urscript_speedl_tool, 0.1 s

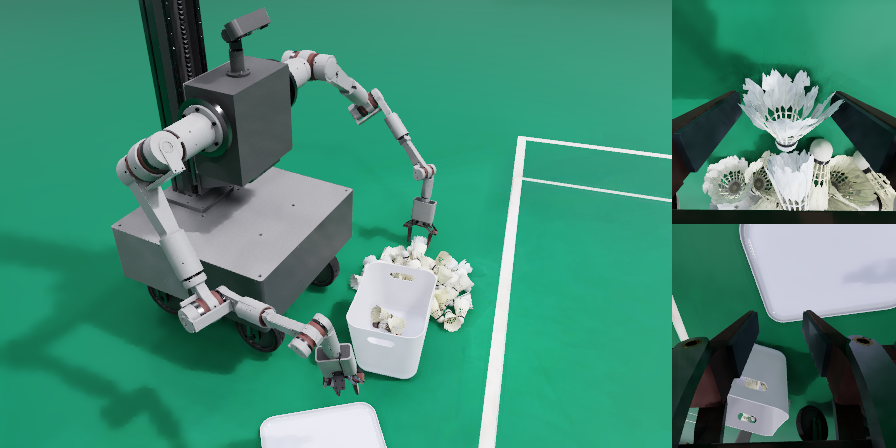R 29 1211 1015, 19 96 22, -98 18 4, 40. L 332 1414 1926, -8 98 -15, 88 0 -47, 75. Base. Camera 1435, 0 56 83, 100 0 0

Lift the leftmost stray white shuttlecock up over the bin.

speedl(in_tool([0.000, 0.000, 0.000, 0.00, 0.00, 0.00]), a=5) # right
rq_move(125) # right
speedl(in_tool([0.004, 0.001, 0.000, 0.00, 0.00, 0.00]), a=5) # left
rq_move(31) # left
set_base([0.000, 0.000, 0.00])
